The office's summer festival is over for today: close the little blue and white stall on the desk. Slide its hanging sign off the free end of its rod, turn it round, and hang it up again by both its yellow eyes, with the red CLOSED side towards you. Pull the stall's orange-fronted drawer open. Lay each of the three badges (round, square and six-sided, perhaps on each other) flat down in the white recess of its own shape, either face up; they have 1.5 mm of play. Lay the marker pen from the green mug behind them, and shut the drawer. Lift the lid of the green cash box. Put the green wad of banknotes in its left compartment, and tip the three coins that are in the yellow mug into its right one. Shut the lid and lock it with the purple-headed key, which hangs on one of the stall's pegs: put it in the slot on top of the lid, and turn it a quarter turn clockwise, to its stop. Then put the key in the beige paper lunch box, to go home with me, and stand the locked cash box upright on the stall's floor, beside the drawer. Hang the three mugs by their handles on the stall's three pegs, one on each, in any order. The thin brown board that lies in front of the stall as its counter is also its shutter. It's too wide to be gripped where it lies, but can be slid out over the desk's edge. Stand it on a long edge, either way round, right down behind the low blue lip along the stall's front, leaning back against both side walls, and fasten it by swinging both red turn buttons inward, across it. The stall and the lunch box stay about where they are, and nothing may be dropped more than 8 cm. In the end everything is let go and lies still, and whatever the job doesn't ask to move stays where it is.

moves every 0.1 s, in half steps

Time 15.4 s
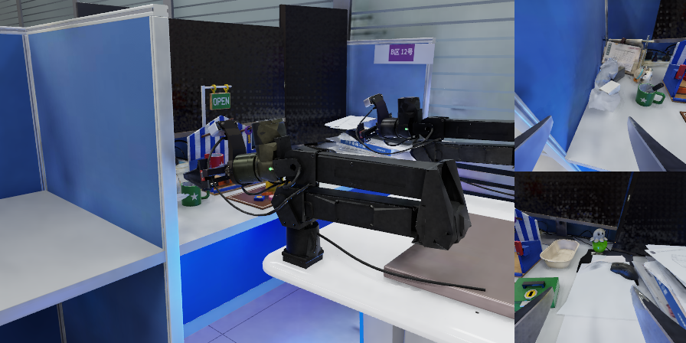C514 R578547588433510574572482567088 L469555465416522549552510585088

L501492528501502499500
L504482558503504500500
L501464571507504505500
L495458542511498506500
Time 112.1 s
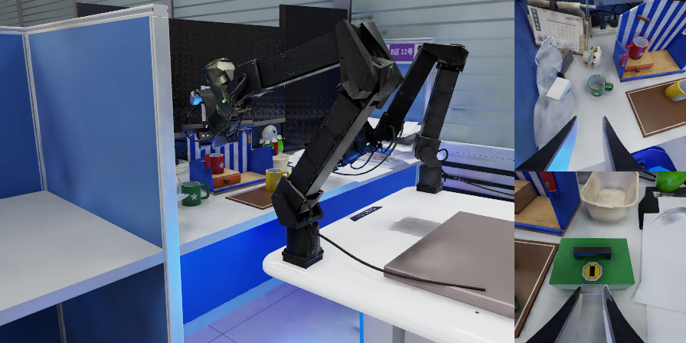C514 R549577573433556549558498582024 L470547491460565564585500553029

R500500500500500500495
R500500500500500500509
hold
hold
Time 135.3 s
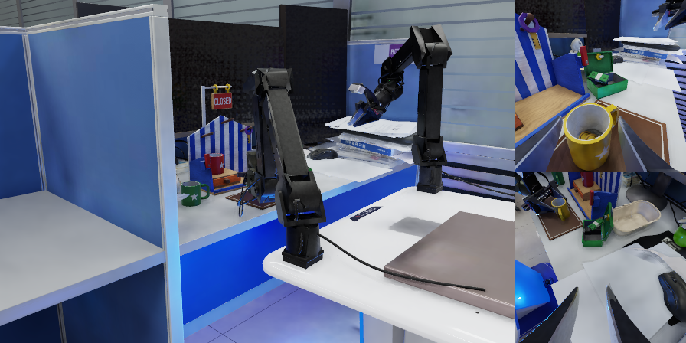C514 R579546601424562482475497597030 L512577550523510597597501477065

hold
hold
hold
L500500500501500499473
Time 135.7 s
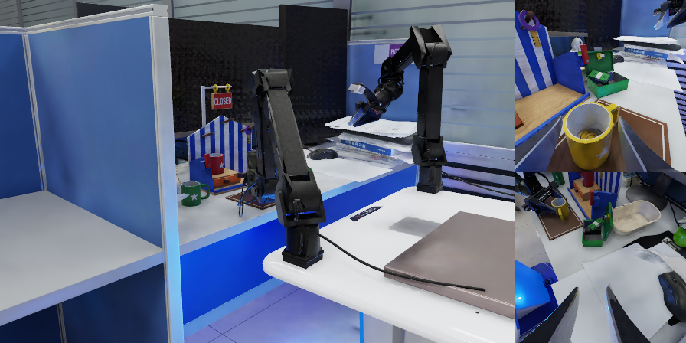C514 R579546601424562482475497597030 L512577550522510597597501477065

L500500500501500499474
L500498500500500500484
L500496500500500500488
L500498500500500500488
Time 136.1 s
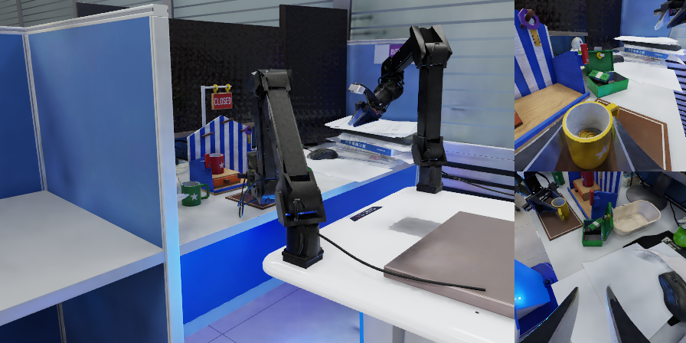C514 R579546601424562482475497597030 L512578550522510597597500477051

L500498500500500500488
hold
hold
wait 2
L502470506502496496490
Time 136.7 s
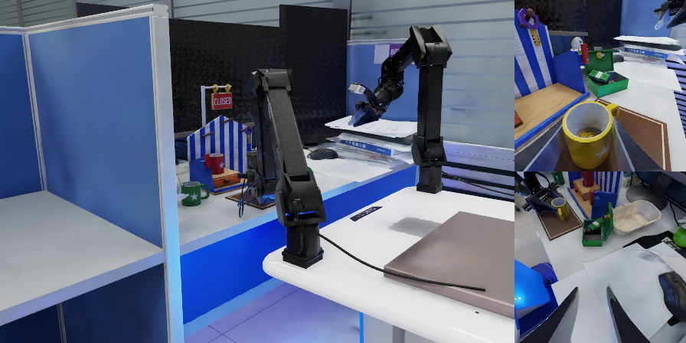C514 R579546601424562482475497597030 L512577550522510597597500478051

L505440512500494492490
L511442528504486480490
L515470538502478469490
L519490542499474463490
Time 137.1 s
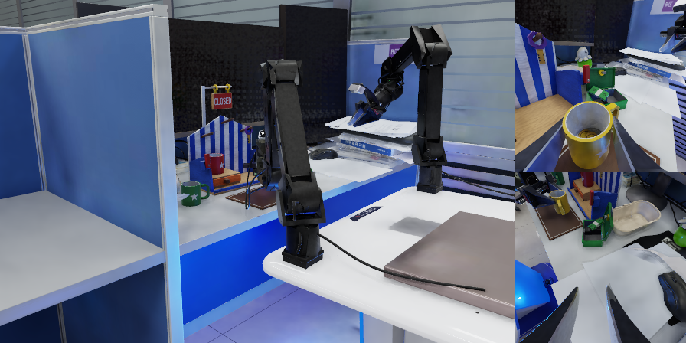C514 R579546601424562482475497597030 L516568555514506599598488487051

L516490545501472462490
L513490545501470462490
L513492545500470460490
L513492545501472462490
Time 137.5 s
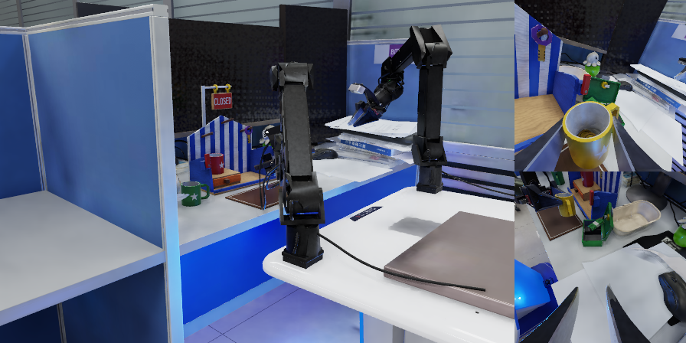C514 R579546601424562482475497597030 L520566564498504600594467503051

L513496545501472462490
L514498543501472462490
L514498543501472462490
L514500543501472462490
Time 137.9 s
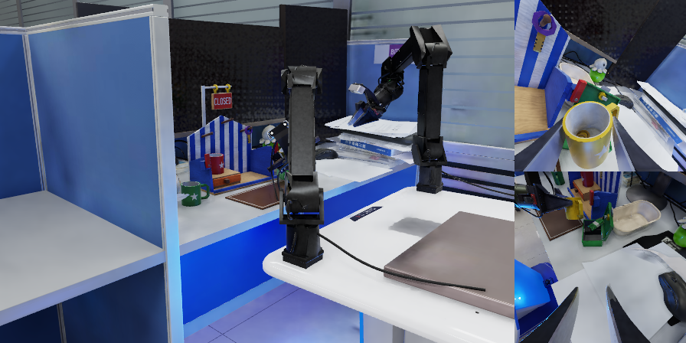C514 R579546601424562482475497597030 L524564572482505598582446518051

L514502543501472462490
L516504542501472462490
L516506542501472462490
L516508542501472462490
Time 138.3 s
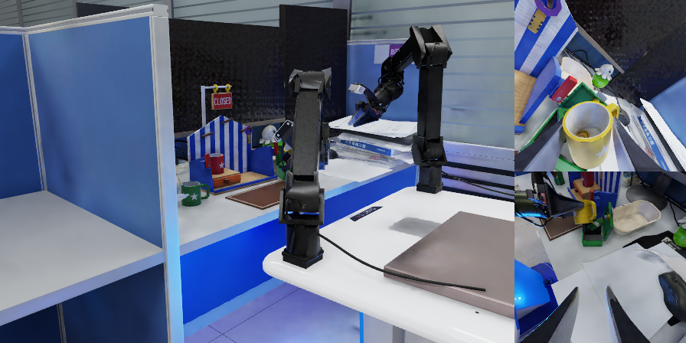C514 R579546601424562482475497597030 L528563581467509594563428530051

L514510543501472462490
L516512542499472463490
L516514542499472463490
L517516541499472463490
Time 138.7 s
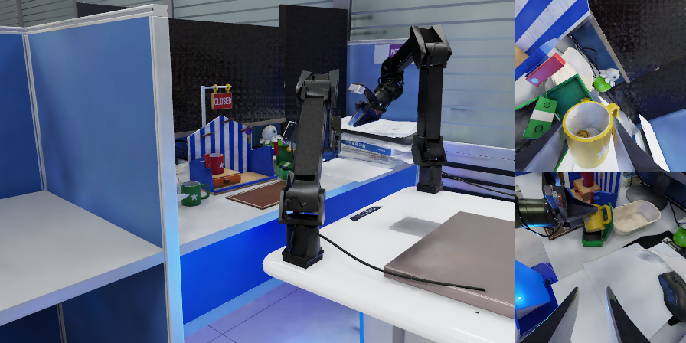C514 R579546601424562482475497597030 L532564590454517587540416537051

L516516539499472463490
L509514522499482474490
L509514519499484477490
L507512523500482479490
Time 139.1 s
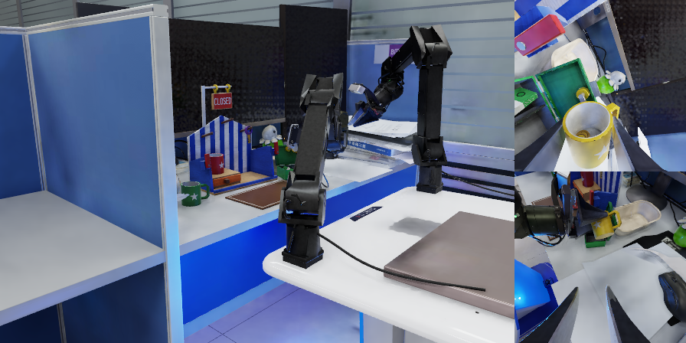C514 R579546601424562482475497597030 L535565596448525582520411540051

L510510523500482479490
L505512512498488486490
L501510510498490489490
L499508511499488490490
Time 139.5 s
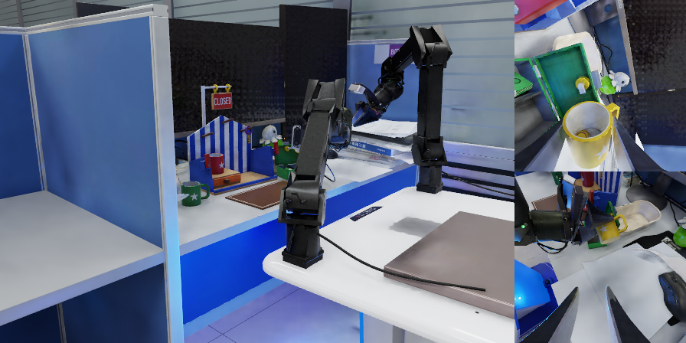C514 R579546601424562482475497597030 L537566599445530578509409541051

L501506513499488490490
L502508509499488490490
L502508509499490490490
L501506510499490490490
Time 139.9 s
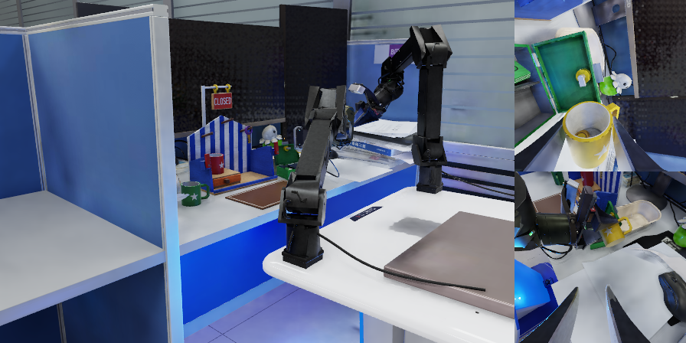C514 R579546601424562482475497597030 L539566602443534575500409541051

L500506506499492493490
L497504500497494497490
L495502497
L495500497
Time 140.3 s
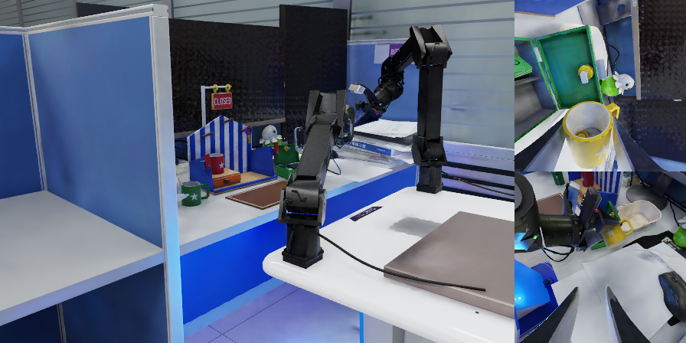C514 R579546601424562482475497597030 L539567602443536574497409542051

L496500498
L496500498
L496500498
L496500498
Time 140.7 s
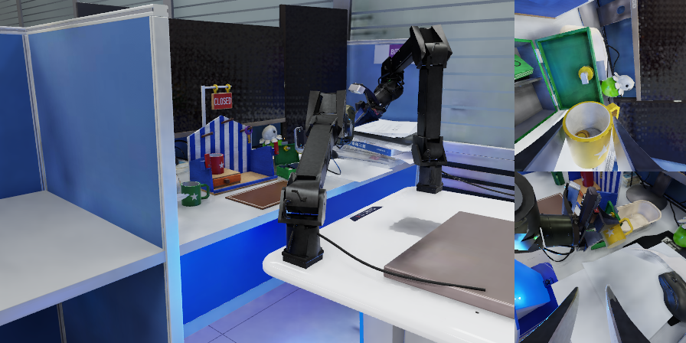C514 R579546601424562482475497597030 L539567602442536573497409542051

hold
hold
hold
L506502492498514504490
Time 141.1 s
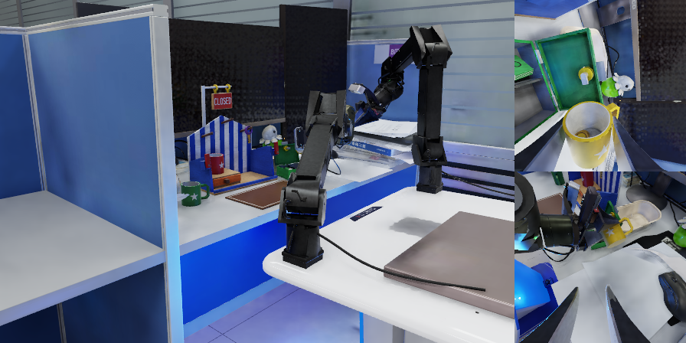C514 R579546601424562482475497597030 L538568602442536573497410543051

L512504484495530510490
L513490494500528506490
L516478500502528506490
L516482497501528507490
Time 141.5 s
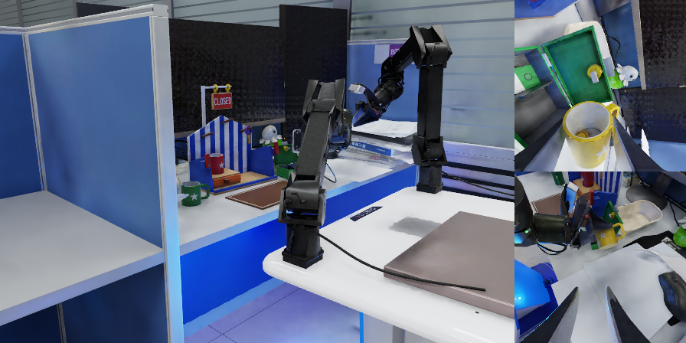C514 R579546601424562482475497597030 L540570598452536580508411546051

L522486494500530506490
L520484496500528506490
L519482494501528504490
L517482495500528506490
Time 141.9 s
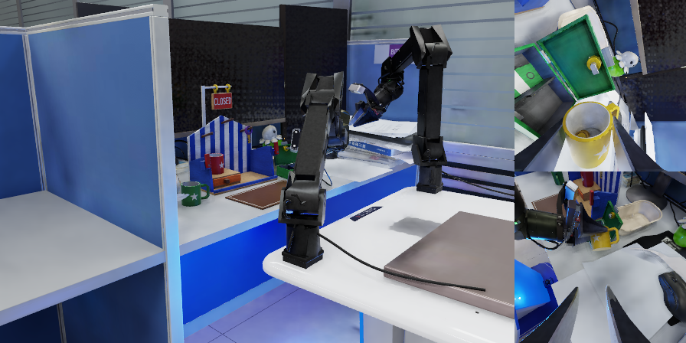C514 R579546601424562482475497597030 L542570596463537585519413546051

L517482498501524504490
L514482501503516503490
L511484503504510502490
L508484503504506499490
